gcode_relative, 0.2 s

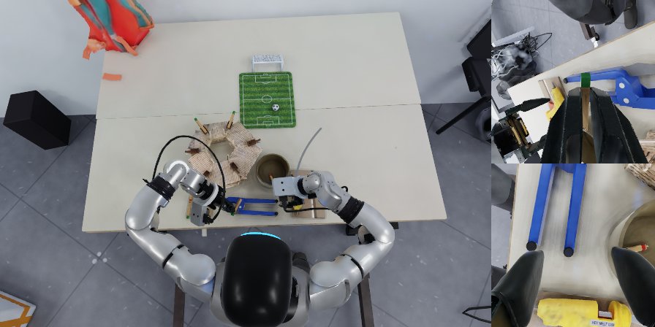R 248 -53 72, -8 57 -82, 98 18 3, 52. L 190 87 110, -28 -62 -73, 33 66 -68, 6. Camera 26 35 998, 32 2 -95, 6 -100 0

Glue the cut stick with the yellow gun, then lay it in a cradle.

T1 G91 G1 X10.1 Y-28.0 Z0.8 A-4.3 B-1.0 C1.2 S52.3
T2 G91 G1 X0.0 Y0.0 Z0.0 A0.0 B0.0 C0.0 S0.0
